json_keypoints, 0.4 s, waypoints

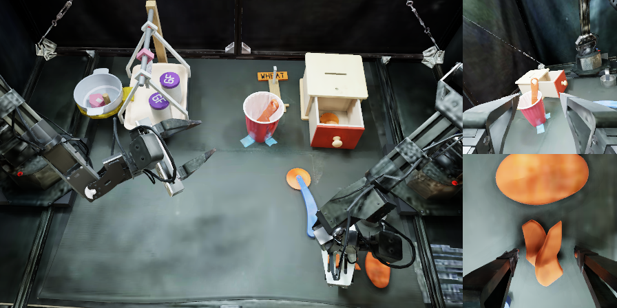R -205 -237 16, -6 -32 -94, -99 17 0, 62. L -33 61 228, 52 -85 -3, -81 -48 -33, 54. Camera -427 -3 812, 52 1 -85, 3 -100 0
{"right": {"points": [-197.9, -197.8, 129.2, -164.3, -243.6, 15.9, -244.8, -229.7, 15.8]}, "left": {"points": [-95.5, 164.0, 231.8, -63.3, 43.7, 215.9, -3.4, 79.1, 240.6]}}

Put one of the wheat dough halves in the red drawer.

{"right": {"points": [-197.3, -198.5, 128.2, -165.2, -244.4, 15.1, -242.2, -231.3, 14.9]}, "left": {"points": [-94.9, 164.2, 231.6, -63.0, 43.7, 215.8, -2.8, 79.3, 240.4]}}
